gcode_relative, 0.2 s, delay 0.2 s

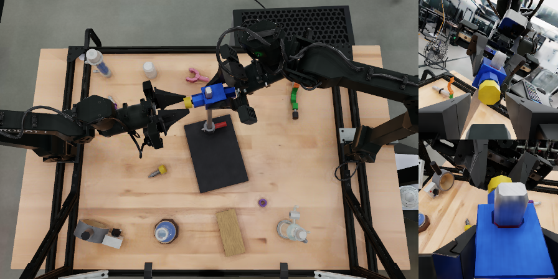R 79 -3 308, -21 83 -51, 97 25 0, 42. L 62 61 305, 25 -97 0, -86 -22 46, 40. Camera -160 -3 949, 21 1 -98, 0 -100 -1

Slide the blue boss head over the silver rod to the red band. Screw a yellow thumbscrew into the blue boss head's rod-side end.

T1 G91 G1 X0.0 Y0.0 Z0.0 A0.0 B0.0 C0.0 S0.0
T2 G91 G1 X-1.5 Y6.1 Z0.7 A0.0 B0.0 C0.0 S41.3
